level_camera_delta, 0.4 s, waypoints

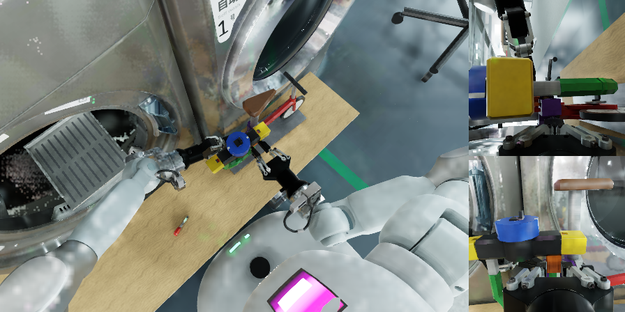R 56 746 281, -58 21 79, 81 0 59, 24. L 10 776 314, 86 23 46, -20 97 -10, 0. Camera 1180, 0 95 31, 100 0 0

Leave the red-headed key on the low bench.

R499504500500500500484 L502500500500500500500
